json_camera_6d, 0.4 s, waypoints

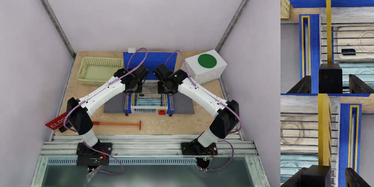R 144 -25 894, 2 10 99, 100 -1 -2, 39. L -39 -30 889, 2 9 100, 100 1 -2, 40. Camera 949, -1 -50 -87
{"right": {"position": [0.144, -0.025, 0.894], "rotation": [-0.012, -0.995, 0.102, 1.000, -0.013, -0.016], "gripper": 0.039}, "left": {"position": [-0.039, -0.030, 0.889], "rotation": [0.012, -0.996, 0.092, 1.000, 0.010, -0.020], "gripper": 0.040}}

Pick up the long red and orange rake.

{"right": {"position": [0.143, -0.058, 0.834], "rotation": [-0.006, -0.995, 0.096, 1.000, -0.006, -0.006], "gripper": 0.040}, "left": {"position": [-0.040, -0.061, 0.835], "rotation": [0.013, -0.996, 0.089, 1.000, 0.012, -0.018], "gripper": 0.040}}
